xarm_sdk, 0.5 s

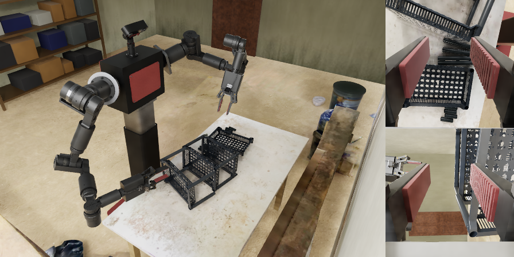R 380 -311 210, 30 95 -6, 1 -6 -100, 43. L 427 148 333, -10 -26 -96, -98 -15 14, 44. Camera 1064 -1096 1165, -46 68 -56, 83 56 0
right.set_servo_cartesian([379.9, -311.3, 210.4, -93.2, -1.4, -17.3])
right.set_gripper_position(430)
left.set_servo_cartesian([427.2, 148.0, 333.4, 171.9, -13.8, -79.6])
left.set_gripper_position(436)

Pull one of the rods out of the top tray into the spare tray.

right.set_servo_cartesian([371.1, -296.3, 161.6, -92.2, -0.1, -19.5])
right.set_gripper_position(447)
left.set_servo_cartesian([427.0, 147.8, 333.3, 171.9, -13.8, -79.6])
left.set_gripper_position(456)
